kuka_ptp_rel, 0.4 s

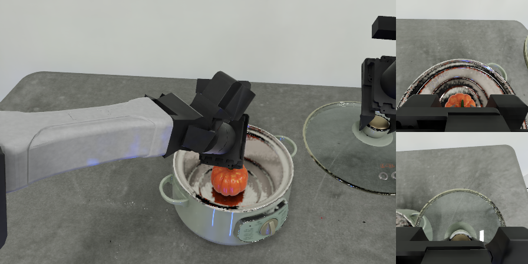R joints -5 106 108 -60 1 1, 423 -342 222, 52 -7 -85, -12 -99 1, 42. L joints -46 125 105 -26 -16 -29, 408 -89 121, 66 -29 -69, -25 -95 16, 30. Camera -33 -61 601, 74 6 -67, 8 -100 0

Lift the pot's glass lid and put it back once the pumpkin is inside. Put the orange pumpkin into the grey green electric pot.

R: GRIP(0.0)
L: PTP_REL {A1 0.00, A2 -0.05, A3 0.39, A4 -0.45, A5 0.00, A6 0.00}
L: GRIP(31.6)
